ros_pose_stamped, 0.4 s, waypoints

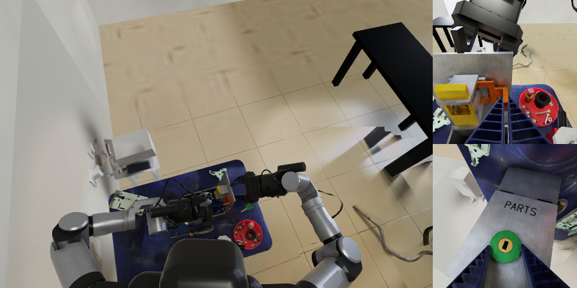R 416 -112 195, 12 74 -66, -91 -19 -38, 46. L 354 -82 199, 25 -91 -34, -96 -28 2, 7. Camera 73 -40 1272, 46 0 -89, 1 -100 1
right_pose: {position: {x: 0.4158, y: -0.1124, z: 0.1954}, orientation: {x: -0.749, y: 0.517, z: 0.178, w: 0.374}}
right_gripper: {position: 0.0459}
left_pose: {position: {x: 0.3535, y: -0.0824, z: 0.1991}, orientation: {x: 0.659, y: -0.486, z: 0.453, w: 0.353}}
left_gripper: {position: 0.0066}

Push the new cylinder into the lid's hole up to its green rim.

right_pose: {position: {x: 0.4129, y: -0.1095, z: 0.1954}, orientation: {x: -0.753, y: 0.508, z: 0.182, w: 0.377}}
right_gripper: {position: 0.0010}
left_pose: {position: {x: 0.3685, y: -0.0774, z: 0.1991}, orientation: {x: 0.660, y: -0.487, z: 0.453, w: 0.350}}
left_gripper: {position: 0.0000}
